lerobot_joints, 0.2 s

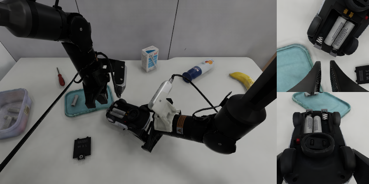R joints 39 113 -22 -17 -59 -8, 244 -25 68, 46 74 -49, 87 -48 9, 80. L joints -32 108 -73 -7 55 60, 297 84 104, -2 -14 -99, -100 -3 3, 12. Camera 3 -15 465, 66 -2 -75, -2 -100 1
{"right_j1.pos": 38.6, "right_j2.pos": 113.3, "right_j3.pos": -21.7, "right_j4.pos": -17.4, "right_j5.pos": -58.7, "right_j6.pos": -8.2, "right_grip.pos": 80, "left_j1.pos": -32.0, "left_j2.pos": 107.7, "left_j3.pos": -73.5, "left_j4.pos": -7.2, "left_j5.pos": 55.4, "left_j6.pos": 60.0, "left_grip.pos": 12}

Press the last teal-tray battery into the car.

{"right_j1.pos": 38.6, "right_j2.pos": 113.3, "right_j3.pos": -21.7, "right_j4.pos": -17.4, "right_j5.pos": -58.7, "right_j6.pos": -8.0, "right_grip.pos": 39, "left_j1.pos": -26.5, "left_j2.pos": 109.2, "left_j3.pos": -76.7, "left_j4.pos": -5.0, "left_j5.pos": 59.9, "left_j6.pos": 44.2, "left_grip.pos": 34}
